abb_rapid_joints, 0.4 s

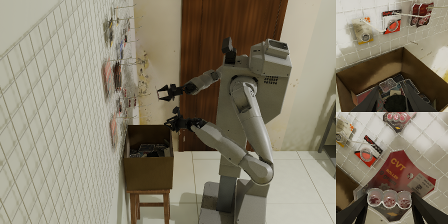R joints -39 -43 61 130 -25 -43 -31, 532 21 1281, 89 44 -7, 39 -68 62, 54. L joints -37 49 22 -146 57 30 -14, 426 275 1247, 92 -29 -28, -30 -95 -1, 32. Torso joints -154. Base. Camera 104 1746 2355, 17 -81 -56, -98 -21 0
T_ROB_R: MoveAbsJ [-39.0,-42.6,61.5,130.4,-24.8,-42.6,-30.9], vmax, fine, tool0;
T_ROB_R: g_MoveTo 54.0;
T_ROB_L: MoveAbsJ [-37.4,48.9,21.8,-146.1,56.8,29.8,-14.0], vmax, fine, tool0;
T_ROB_L: g_MoveTo 32.2;
Set_torso [-154.2];
Set_base [0.0,0.0,0.0];

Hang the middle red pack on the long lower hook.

T_ROB_R: MoveAbsJ [-40.4,-44.4,63.9,128.1,-25.8,-39.1,-29.8], vmax, fine, tool0;
T_ROB_R: g_MoveTo 47.7;
T_ROB_L: g_MoveTo 32.0;
